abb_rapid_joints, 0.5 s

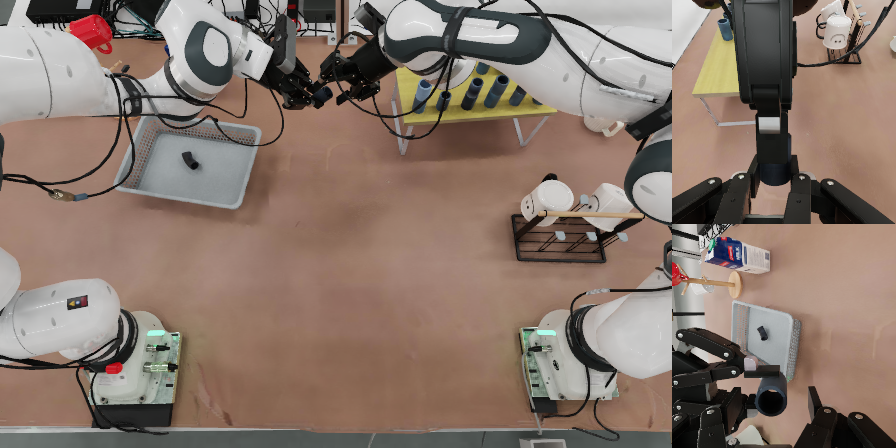R joints 26 23 16 -99 50 141 5, 512 46 307, -2 71 -70, 1 -70 -71, 65. L joints 14 17 -52 -117 -44 147 89, 512 72 293, 2 -71 -71, -100 -2 0, 30. Camera -91 18 1046, 36 1 -93, 0 -100 -1
T_ROB_R: MoveAbsJ [26.5,22.6,16.5,-99.0,49.6,141.4,5.0], vmax, fine, tool0;
T_ROB_R: g_MoveTo 65.3;
T_ROB_L: MoveAbsJ [13.8,16.8,-51.7,-117.0,-43.8,147.2,89.5], vmax, fine, tool0;
T_ROB_L: g_MoveTo 29.7;

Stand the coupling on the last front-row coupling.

T_ROB_R: MoveAbsJ [26.4,22.4,16.5,-99.3,49.7,141.3,4.9], vmax, fine, tool0;
T_ROB_R: g_MoveTo 21.8;
T_ROB_L: MoveAbsJ [13.5,16.9,-51.4,-116.9,-43.8,147.3,89.3], vmax, fine, tool0;
T_ROB_L: g_MoveTo 0.0;
